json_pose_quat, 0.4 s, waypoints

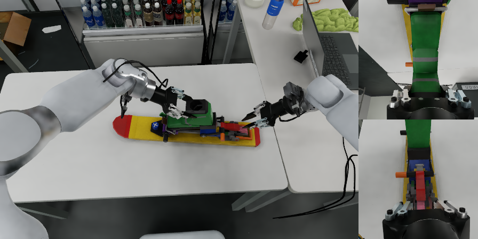R 565 -217 98, 4 61 -79, 100 -9 -2, 29. L 581 -27 182, -8 -84 -53, 99 -10 1, 54. Camera 168 37 896, 47 -1 -88, -3 -100 0
{"right": {"position": [0.565, -0.217, 0.098], "rotation": [0.225, -0.700, -0.636, -0.235], "gripper": 0.029}, "left": {"position": [0.581, -0.027, 0.182], "rotation": [0.328, 0.651, 0.585, -0.355], "gripper": 0.054}}

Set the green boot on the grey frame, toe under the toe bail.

{"right": {"rotation": [0.225, -0.699, -0.637, -0.235]}, "left": {"position": [0.581, -0.026, 0.178], "rotation": [0.321, 0.656, 0.590, -0.344], "gripper": 0.039}}
